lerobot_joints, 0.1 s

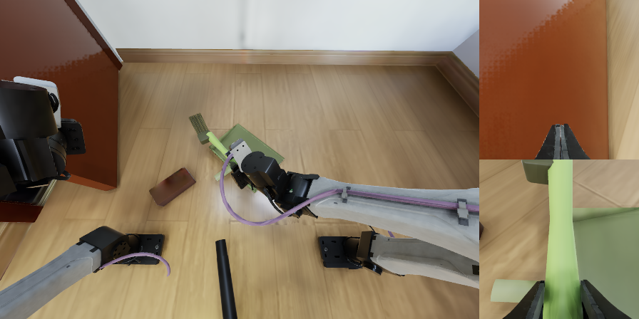R joints 61 98 48 15 15 10, 261 24 122, 62 56 -55, 67 -74 0, 23. L joints -19 53 57 -47 -59 1, 253 418 321, 62 70 -35, 42 -68 -60, 0. Camera 64 3 567, 42 1 -91, 1 -100 0
{"right_j1.pos": 60.9, "right_j2.pos": 98.2, "right_j3.pos": 48.0, "right_j4.pos": 15.2, "right_j5.pos": 15.5, "right_j6.pos": 10.4, "right_grip.pos": 26, "left_j1.pos": -18.5, "left_j2.pos": 53.2, "left_j3.pos": 56.8, "left_j4.pos": -47.3, "left_j5.pos": -59.3, "left_j6.pos": 0.8, "left_grip.pos": 0}

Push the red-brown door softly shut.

{"right_j1.pos": 55.7, "right_j2.pos": 92.1, "right_j3.pos": 40.8, "right_j4.pos": 17.5, "right_j5.pos": 14.9, "right_j6.pos": 10.1, "right_grip.pos": 0, "left_j1.pos": -8.2, "left_j2.pos": 54.9, "left_j3.pos": 56.3, "left_j4.pos": -42.8, "left_j5.pos": -60.1, "left_j6.pos": -0.5, "left_grip.pos": 0}
